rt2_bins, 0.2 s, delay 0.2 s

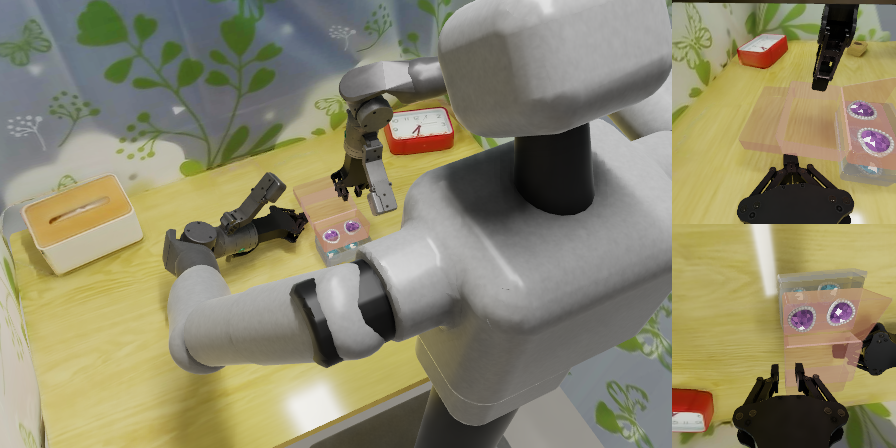R 451 -17 87, 11 5 -99, 4 100 5, 22. L 480 72 25, 19 -91 -37, -98 -21 -1, 0. Camera -272 366 1043, 55 -27 -79, -43 -90 0

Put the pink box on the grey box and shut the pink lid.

0 126 115 137 132 122 128 177 130 128 136 128 128 128 255
